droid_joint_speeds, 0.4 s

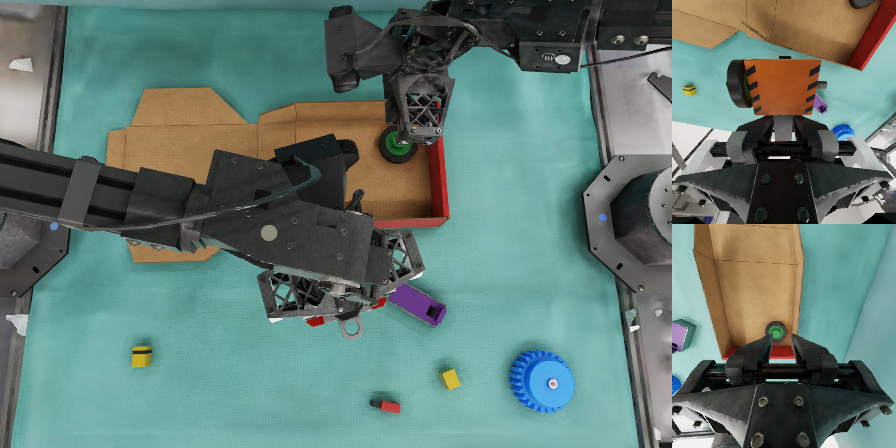R joints -20 8 18 1 52 -24, 142 -80 121, 6 20 -98, 100 5 7, 31. L joints -12 25 -18 -1 82 -118, -98 -6 164, -2 0 -100, 28 -96 -1, 28. Camera -140 10 680, 21 -2 -98, -1 -100 2

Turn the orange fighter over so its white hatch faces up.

[0.00, -0.25, 0.53, 0.01, -1.28, -0.33, 0.41, 0.00, 0.00, 0.00, 0.00, 0.00, 0.00, 1.00]
